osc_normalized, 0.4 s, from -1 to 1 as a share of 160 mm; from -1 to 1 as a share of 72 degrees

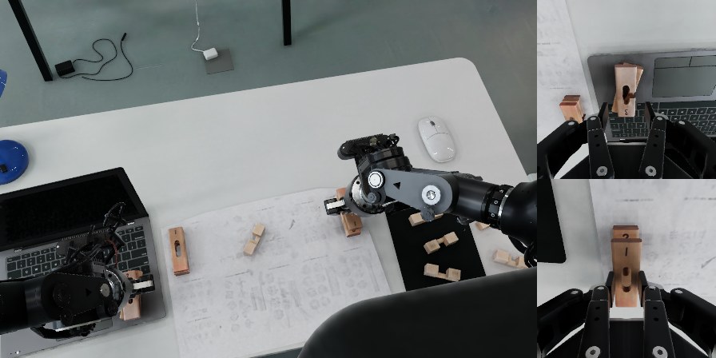R 441 -153 58, 25 2 -97, -6 100 1, 28. L 341 294 74, 25 1 -97, -4 100 0, 51. Camera 85 72 964, 44 -7 -90, -16 -99 0

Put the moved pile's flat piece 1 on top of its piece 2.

[-0.008, 0.003, -0.091, 0.001, 0.000, -0.014, 0.66, 0.004, -0.001, -0.142, 0.000, 0.000, 0.000, -0.18]
